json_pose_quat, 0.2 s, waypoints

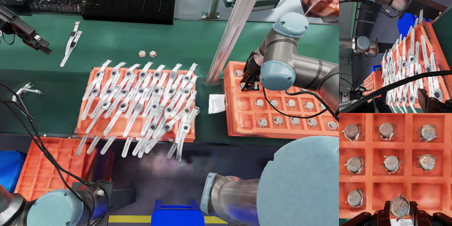R 466 -313 126, 4 -1 -100, -100 3 -4, 35. L 535 456 258, -37 -78 -50, 22 45 -87, 53. Camera 72 -6 755, 39 1 -92, 2 -100 0
{"right": {"position": [0.466, -0.313, 0.126], "rotation": [0.012, -0.698, 0.716, -0.017], "gripper": 0.035}, "left": {"position": [0.535, 0.456, 0.258], "rotation": [0.109, -0.191, -0.845, 0.488], "gripper": 0.053}}

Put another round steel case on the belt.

{"right": {"position": [0.463, -0.294, 0.135], "rotation": [0.014, -0.692, 0.722, -0.014], "gripper": 0.000}, "left": {"gripper": 0.052}}
